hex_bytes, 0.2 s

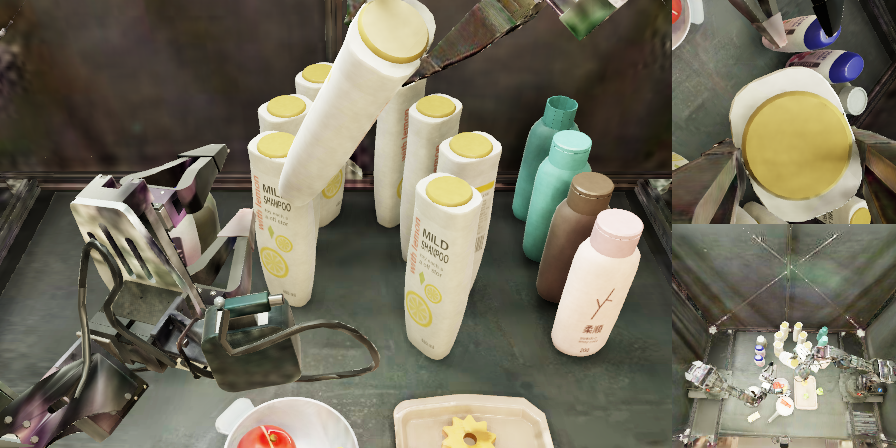R 30 170 353, -60 80 7, -65 -53 54, 40. L -79 292 370, 44 -6 90, -21 -98 3, 52. Camera 577, 0 66 75, 100 1 0

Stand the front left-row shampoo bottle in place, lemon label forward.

8507B481064378D7F2FFF800800800800800800000
